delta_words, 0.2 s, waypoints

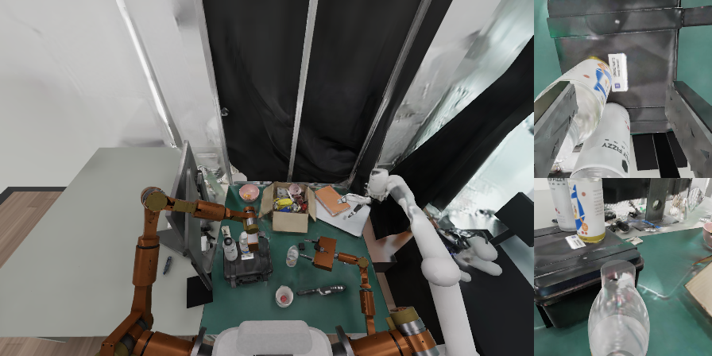R 204 1081 495, -92 20 35, 36 0 93, 84. L -57 986 486, 4 100 5, 9 5 -100, 38. Camera 1329, 0 74 68, 100 0 0

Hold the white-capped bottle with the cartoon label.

R right 0 open 1 L left 54 up 15 away 57 tipnear 3 ccw 9 tipleft 2 close 2
